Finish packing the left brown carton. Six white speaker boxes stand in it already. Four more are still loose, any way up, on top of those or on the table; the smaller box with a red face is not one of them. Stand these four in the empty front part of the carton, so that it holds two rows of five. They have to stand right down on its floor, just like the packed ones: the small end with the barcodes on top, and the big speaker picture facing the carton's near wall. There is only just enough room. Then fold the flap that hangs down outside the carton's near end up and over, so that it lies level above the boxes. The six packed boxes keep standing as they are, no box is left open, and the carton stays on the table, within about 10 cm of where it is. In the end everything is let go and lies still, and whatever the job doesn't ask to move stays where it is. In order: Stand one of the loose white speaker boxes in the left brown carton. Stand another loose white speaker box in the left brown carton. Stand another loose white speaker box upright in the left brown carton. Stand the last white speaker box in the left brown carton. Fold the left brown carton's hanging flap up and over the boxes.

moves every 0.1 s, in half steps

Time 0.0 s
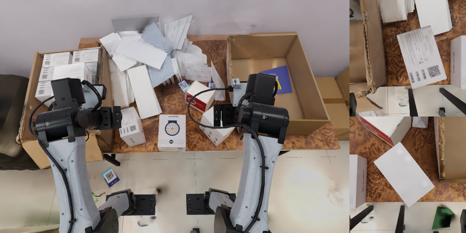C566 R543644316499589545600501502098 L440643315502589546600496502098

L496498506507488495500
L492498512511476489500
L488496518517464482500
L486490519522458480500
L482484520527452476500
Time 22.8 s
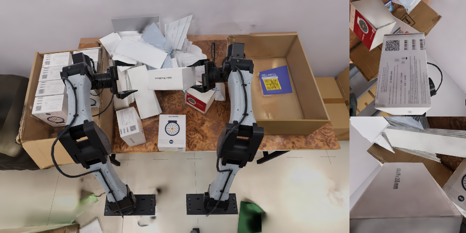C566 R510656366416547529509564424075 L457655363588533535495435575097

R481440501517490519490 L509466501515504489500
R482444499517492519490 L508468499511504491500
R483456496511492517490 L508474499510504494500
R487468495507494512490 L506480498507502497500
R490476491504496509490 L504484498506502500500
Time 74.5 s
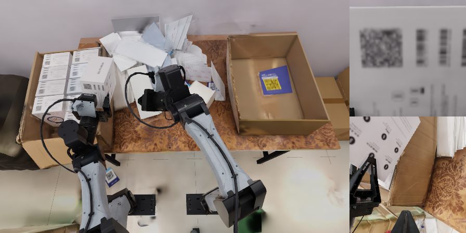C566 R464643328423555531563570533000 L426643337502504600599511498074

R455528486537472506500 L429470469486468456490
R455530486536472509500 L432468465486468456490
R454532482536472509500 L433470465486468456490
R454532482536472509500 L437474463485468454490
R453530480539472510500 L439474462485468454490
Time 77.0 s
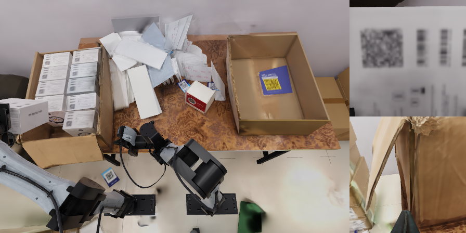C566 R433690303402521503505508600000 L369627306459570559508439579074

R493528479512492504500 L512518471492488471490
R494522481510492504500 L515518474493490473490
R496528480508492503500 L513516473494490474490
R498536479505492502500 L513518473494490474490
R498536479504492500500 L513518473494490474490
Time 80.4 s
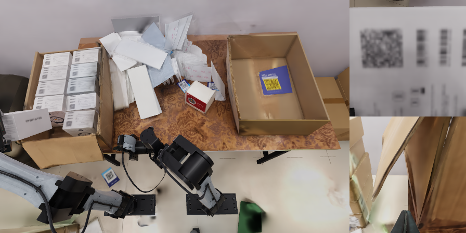C566 R432697299401517498498499600000 L368630300467579551488443581074

R478504500 L481552523476496499490
R474504500 L473566524470494500490
R469506504 L471590534465494495490
R469514509 L469606535462492492490
R474518511498506496500 L472598527465492493490
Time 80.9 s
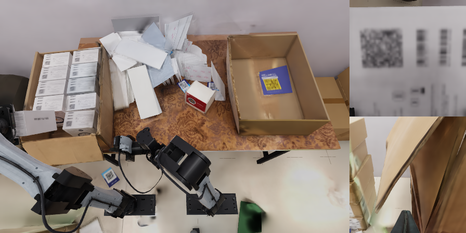C566 R428696297401516496495498600000 L367639307468586540488454588074

R474518511498506496500 L477596527465494495490
R474516511498506496500 L478596526464494496490
R475518513498506496500 L481588521466494497490
R474522511498506494500 L482598520464494496490
R472524511498506494500 L485606517461494495490
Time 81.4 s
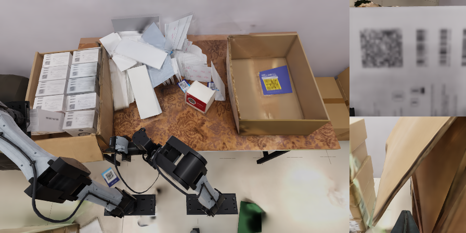C566 R424696297401515495495497600000 L366653314470591528488467594074

R474522511498506494500 L487596510464494496490
R474522511496506495500 L489602509463494494490
R476522510496506495500 L490600502464494496490
R477524512498506494500 L490594498464494496490
R477524512498506494500 L494588496465496495490
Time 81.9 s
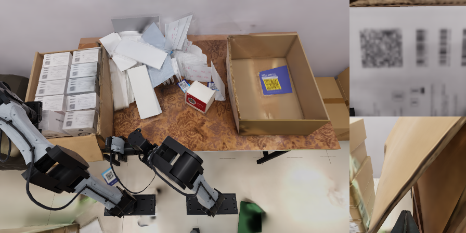C566 R420696297401515495495497600000 L365666319472595516487480597074

R479522511498506494500 L495578493468496496490
R480522510498506494500 L497570488471496497490
R482522509498504494500 L498564486471496497490
R485522511498504496500 L500558485472496496490
R487520510498504496500 L499554483472496496490
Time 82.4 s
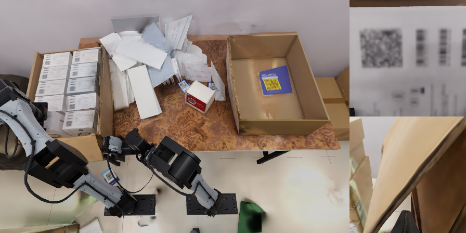C566 R417697297401516496496497600000 L364673322473596511487485598074

R486520508498504496500 L501552480474498495490
R483516507 L502550480474498495490
R480518508 L504550479474498495490
R480518508 L504554479474498495490
R483516507 L506552478474498495490
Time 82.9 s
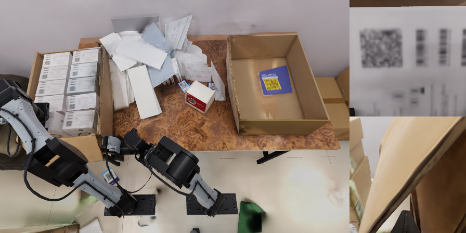C566 R416697298401516497496497600000 L364676322473596509487487598074

R487516505 L506546478474498495490
R489516505 L505542476476498495490
R491516504 L505538476476498495490
R491516504 L505536474476498495490
R493514503 L505536474476498495490
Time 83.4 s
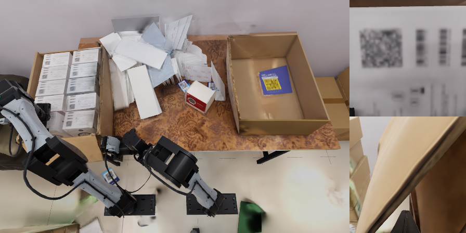C566 R415699298401516497497497600000 L364678322474596506486490599074

R497510503 L505530476479498496490
R500504504 L506516478484498498490
R502502504 L505508481488498498490
L504508483490498498490
L504506490495498498490
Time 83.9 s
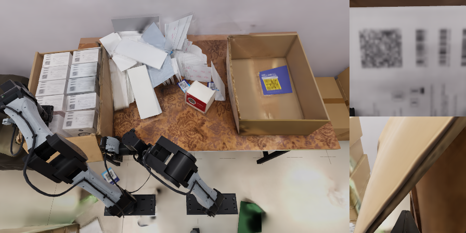C566 R414699298402517497497498600000 L364680320474596500486496599074

L502504495
L501504497
L502504499
L502504499
L502504499
hold
L502504499
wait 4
L502502499499500498514
L502502499499500498511
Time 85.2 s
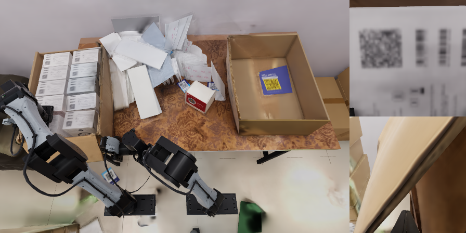C566 R414699298402517497497498600000 L364681320474596499486497599079

L502502499499500498510
hold
hold
hold
L507474501502502499500
L513444501506502500500
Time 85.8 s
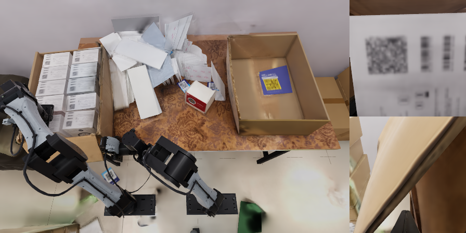C566 R414699298402517497497498600000 L364680320474597499486497599085

L519418494512500504500
L525404487516500508500
L526418485516500508500
R501478471500504500500 L535392468527498517500
R504456442502508499500 L539374453536496524500
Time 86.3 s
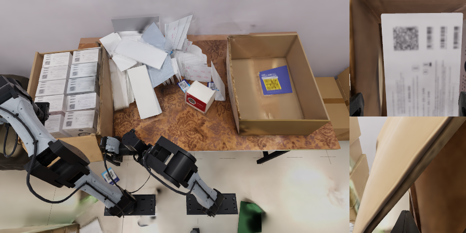C566 R415700297402519499499499600000 L369668316471596503485493599085

R508424419502510499500 L542364439543494530500
R505390412505510502500 L534356436549494536500
R500368433506512504500 L533366432551494540514
R502370452504516500500 L533380432548494538514
R504378479501518493500 L537388433547496541508
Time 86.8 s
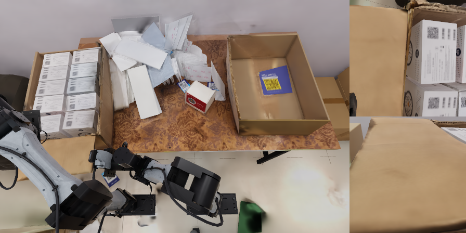C566 R415680281402518504504496600000 L379647297454586520481468593098

R503382497502518488500 L538388435548498543500
R497378523503516486500 L545390436547498546500
R496378536504512483500 L548388437546500548500
R498392557505508481500 L552392444542502550500
R503410570504504479500 L552396448540502549500
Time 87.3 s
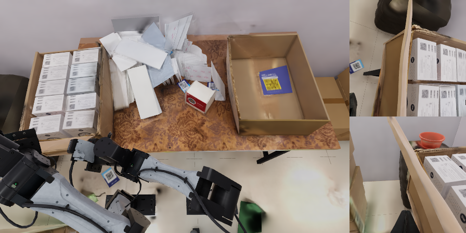C566 R411655287404524512511494599000 L390631279434567534485444581098

R508440583503502477500 L533420475529506538500
R506466578503496477500 L513444499520508527500
R499496561501492476500 L498462516512510519500
R497518560499490472500 L491472519508510514500
R496520564500490474500 L492470516509510516500
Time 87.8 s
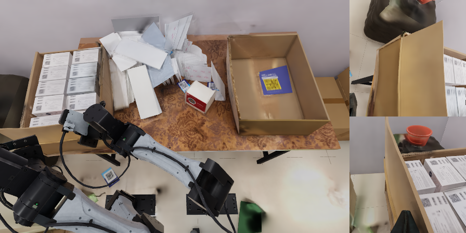C566 R410645305407533516514492599000 L394626276428559538489437577098

R498514564502490478500 L495466515509508516500
R500524567503490477500 L496468510509506516500
R499532565503490475500 L497476508505504513500
R498534559503490475500 L498484505504504509500
R500550556502490473500 L501490502
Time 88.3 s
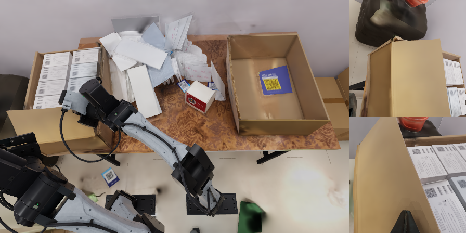C566 R408649321412545515512489599000 L393623278426553542495434575098

R502562551502490473500 L500496500
R501564545501490476500 L500500500
R505574537500490474500
R504576531501490476500 L501504497
R506570519500490478500 L501504497
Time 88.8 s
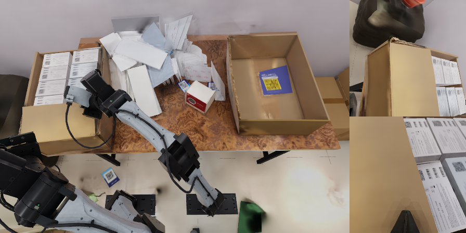C566 R407661331419557513508488599000 L393622278426552543497434575098

R505566513501490480500
R506558510501492482500
R505554511502492484500
R506536508504494488500
R507520506503496492500
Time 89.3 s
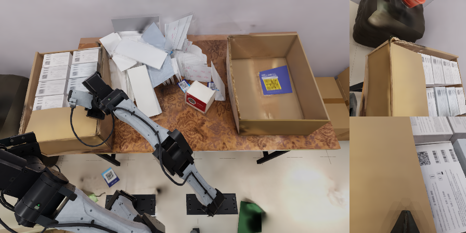C566 R407670333424564511503487599000 L393622278426552543497434575098

R509514505502498495500
R508514503
R526492496
R546470485
R544472486
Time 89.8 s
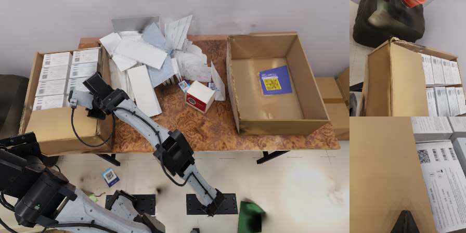C566 R409670332425565511503487599000 L393622278426552543497434575098

R554454480500498496540
R549438478502498499540
R549430471503496501540
R538434476503496503540
R532440478504496505540
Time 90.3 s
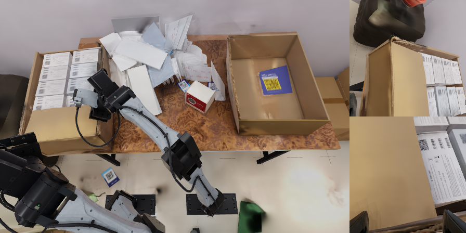C566 R416664330427567511503487599075 L393623278426552543496434575098

R530452479502496504531
R530456479502496504515
R528452480502496504506
R524450479502496506500
R522452480502494506500
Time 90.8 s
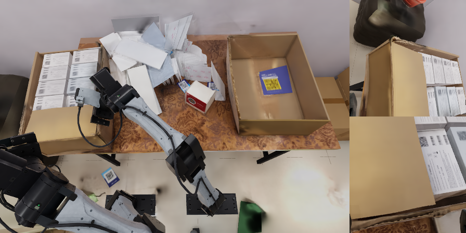C566 R420661329427568511504488599097 L393623278426553543496434575098

R522452480502494506500
R522454480502494506500
R518454480502494506500
R513456479503494507500
R509460481503494507500
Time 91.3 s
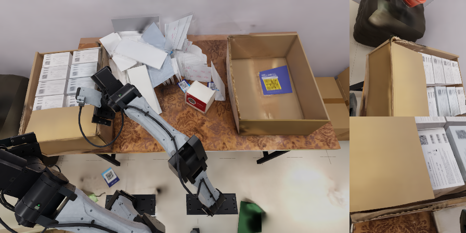C566 R422660328428568511504488599097 L393623278426553543496434575098

R508462484503494507500
R508464484503494507500
R508464484503494507500
R507468486502496506500
R504478490
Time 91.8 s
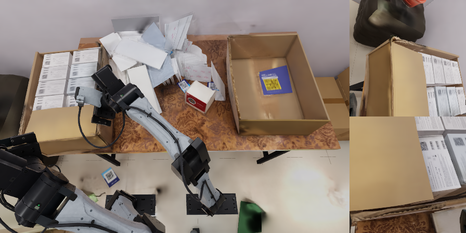C566 R423655327426566511503486599097 L393623278426553543496434575098

R500494496
R499504498
R498508501
R499506503
R499506503
R499506503
R499504503
R499504503
R499504503
R499504503
R499504503
R499504503
R499504503
R499504503
R499504503
R499504503
R498504501
